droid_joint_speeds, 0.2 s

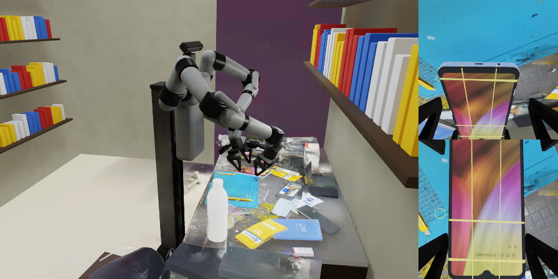R joints -60 32 -77 -80 -12 -37 -70, 404 -51 109, -35 14 -92, 28 96 4, 76. L joints -63 35 -102 -125 -72 -2 -68, 314 -19 108, 37 -4 -93, 26 96 6, 89. Torso joints 656. Base. Camera 651 -1326 725, -34 87 -34, 93 37 0

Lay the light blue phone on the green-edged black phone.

[0.00, 0.00, 0.00, 0.00, 0.00, 0.00, 0.00, 0.62, 0.06, -0.05, 0.00, 0.09, 0.00, 0.01, 0.02, 0.00, 0.000, 0.000, 0.000, 0.00]
